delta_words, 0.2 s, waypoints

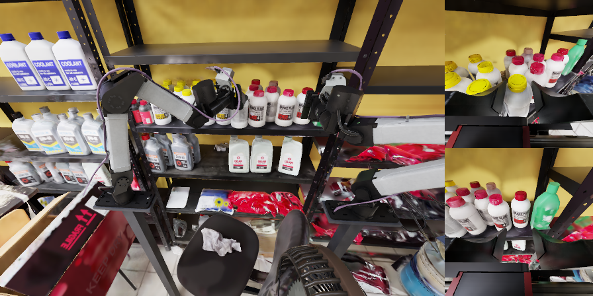R 332 310 666, 13 -2 99, 99 1 -13, 62. L 62 298 780, 63 -18 76, 77 0 -64, 60. Camera 443, -2 59 81, 100 3 0

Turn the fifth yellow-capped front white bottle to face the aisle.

R right 0 open 1 L up 6 away 2 tipaway 1 cw 1 tipright 1 close 1
